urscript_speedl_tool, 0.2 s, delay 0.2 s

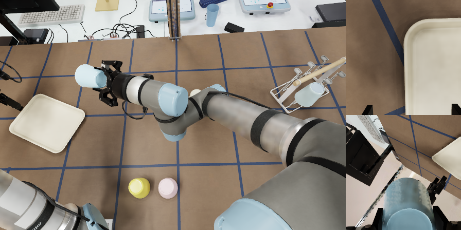R -272 494 362, -84 29 46, -21 61 -77, 63. L -761 728 395, 0 100 0, 92 0 -39, 87. Camera 795, -5 91 42, 100 5 0

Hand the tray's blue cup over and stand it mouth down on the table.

speedl(in_tool([0.193, 0.029, -0.083, -0.26, 0.43, -0.31]), a=5) # right
rq_move(190) # right
speedl(in_tool([0.000, 0.001, -0.002, 0.00, 0.00, 0.00]), a=5) # left
rq_move(0) # left
